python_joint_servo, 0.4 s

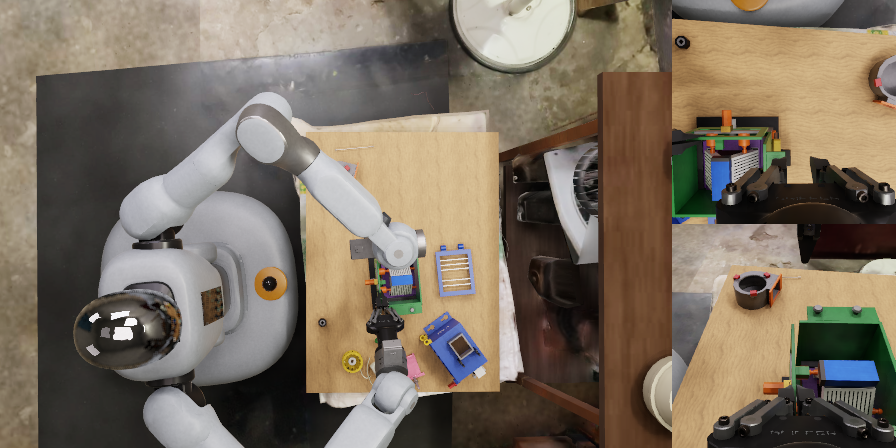R joints 42 43 -98 95 69 -7 -41, 479 -42 167, 2 71 -70, 100 -3 0, 3. L joints -60 -66 95 -87 -20 -40 70, 492 83 242, 0 1 -100, 2 100 1, 23. Camera 343 132 1992, 2 1 -100, 99 -12 2
right.servo_j([0.736, 0.756, -1.711, 1.657, 1.200, -0.120, -0.714])
right.gripper.move(0.003)
left.servo_j([-1.039, -1.159, 1.656, -1.517, -0.357, -0.702, 1.229])
left.gripper.move(0.023)

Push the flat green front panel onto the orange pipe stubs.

right.servo_j([0.728, 0.775, -1.706, 1.622, 1.205, -0.114, -0.729])
right.gripper.move(0.000)
